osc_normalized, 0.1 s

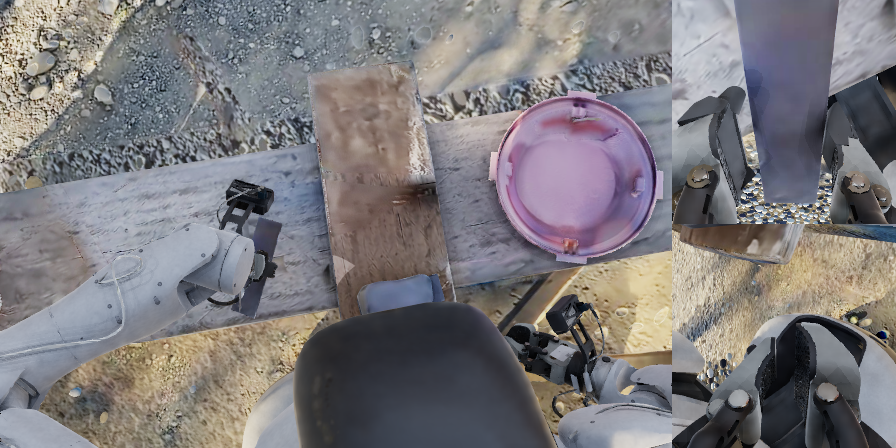R 133 -254 73, 50 69 -53, 35 -71 -61, 10. L 319 148 125, 6 -13 -99, -41 -90 10, 41. Camera 184 35 1247, 16 -2 -99, -15 -99 0

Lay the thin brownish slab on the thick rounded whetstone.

[0.000, 0.000, 0.000, 0.000, 0.000, 0.000, 0.83, -0.021, -0.055, -0.002, 0.014, -0.007, -0.081, 1.00]
